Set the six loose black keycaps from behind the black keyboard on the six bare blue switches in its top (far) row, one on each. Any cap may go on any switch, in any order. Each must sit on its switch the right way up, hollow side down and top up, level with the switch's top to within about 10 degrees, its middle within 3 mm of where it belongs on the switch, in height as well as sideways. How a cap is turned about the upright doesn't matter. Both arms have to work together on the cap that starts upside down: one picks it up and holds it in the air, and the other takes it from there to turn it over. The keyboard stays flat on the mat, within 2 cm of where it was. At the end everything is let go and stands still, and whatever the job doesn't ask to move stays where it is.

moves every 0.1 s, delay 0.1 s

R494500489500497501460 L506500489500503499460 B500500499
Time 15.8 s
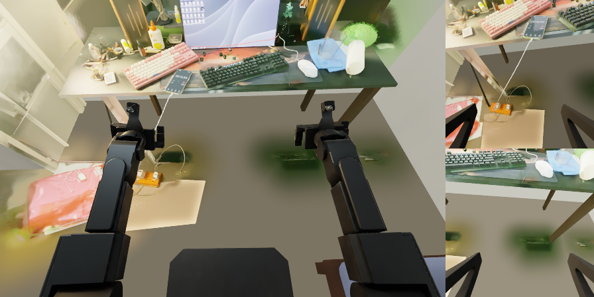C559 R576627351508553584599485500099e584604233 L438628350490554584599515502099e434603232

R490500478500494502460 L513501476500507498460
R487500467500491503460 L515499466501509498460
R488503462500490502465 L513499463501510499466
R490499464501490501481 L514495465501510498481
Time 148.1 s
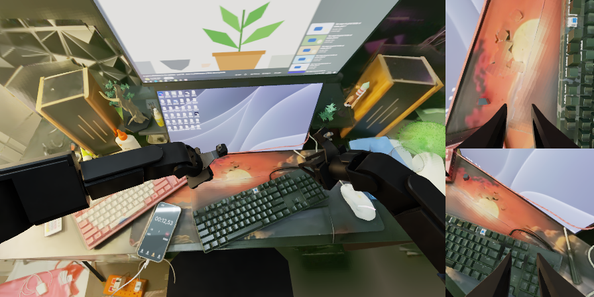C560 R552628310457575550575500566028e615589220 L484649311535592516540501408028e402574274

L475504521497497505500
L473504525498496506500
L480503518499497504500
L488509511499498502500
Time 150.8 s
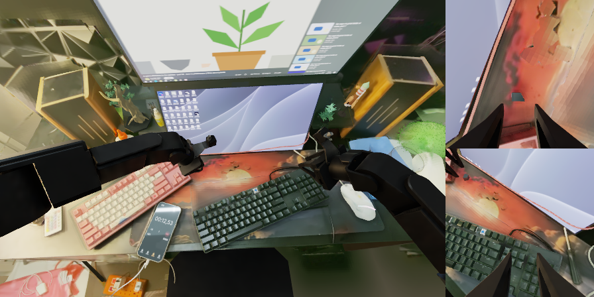C560 R552628310457575549575500566028e615589220 L475659322528595514544501410036e406574278

L500508501
L500509500500501501500
L501509499
L501508499
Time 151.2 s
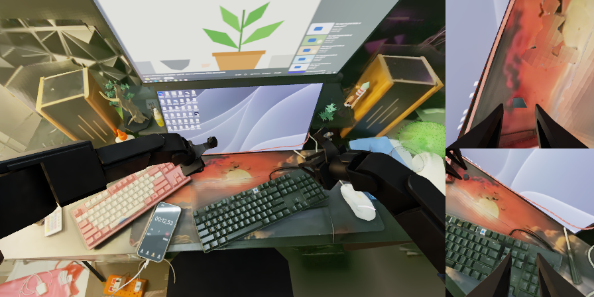C560 R552628310457575549575500566028e615589220 L476662323527595515543502410036e408575279

L501508500
L501509499
L500508499
L500505498
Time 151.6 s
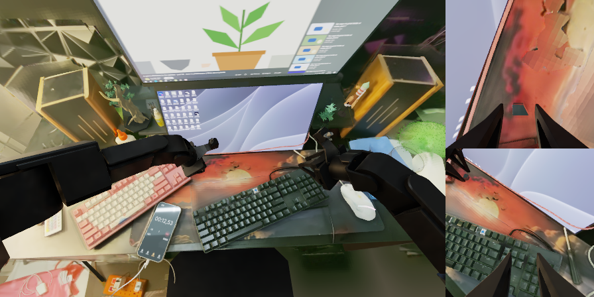C560 R552628310457575549575500566028e615589220 L476664324527595515543502410036e410576279

L499502499
hold
hold
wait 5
L500500500500500500476
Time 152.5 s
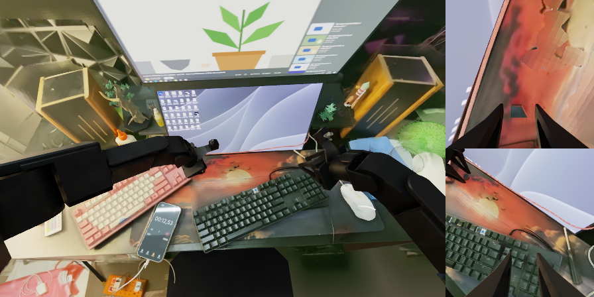C560 R552628310457575549575500566028e615589220 L476665323527595514543501410036e410576279

L500500500500500500476
L500500500500500500488
hold
hold
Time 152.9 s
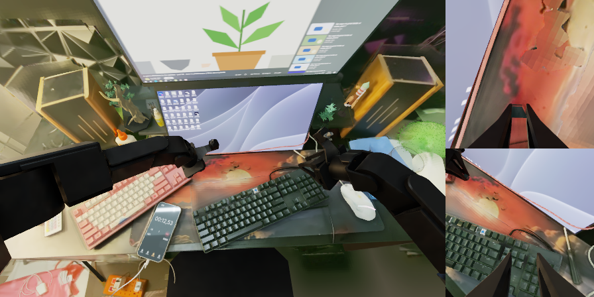C560 R552628310457575550575500566028e615589220 L476665323527595514543501410016e410576279

hold
L500494500
L499488499
L507482495500497499500
L517477491501494498500
